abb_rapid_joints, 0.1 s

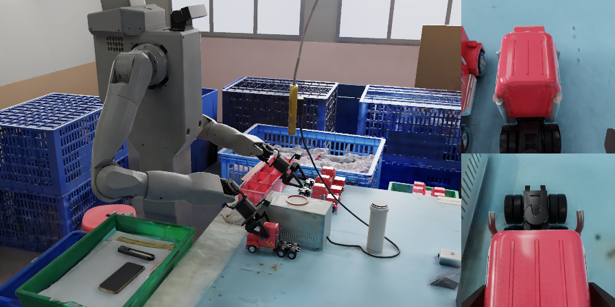R joints -3 -43 43 105 -61 -20 -43, 513 -194 82, 73 2 -68, 2 -100 0, 62. L joints -9 27 -20 -104 37 27 -27, 549 224 118, 83 1 -56, 1 -100 0, 88. Camera 923 -1714 962, -32 88 -34, 94 34 0
T_ROB_R: MoveAbsJ [-3.0,-42.7,42.7,104.6,-61.0,-19.6,-42.6], vmax, fine, tool0;
T_ROB_R: g_MoveTo 61.6;
T_ROB_L: MoveAbsJ [-8.5,27.0,-19.7,-104.2,37.0,27.2,-27.1], vmax, fine, tool0;
T_ROB_L: g_MoveTo 87.7;

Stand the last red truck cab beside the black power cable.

T_ROB_R: MoveAbsJ [-2.7,-42.5,42.7,104.7,-60.7,-19.5,-42.6], vmax, fine, tool0;
T_ROB_R: g_MoveTo 20.6;
T_ROB_L: MoveAbsJ [-9.5,27.1,-19.3,-105.4,37.4,28.5,-28.1], vmax, fine, tool0;
T_ROB_L: g_MoveTo 90.0;
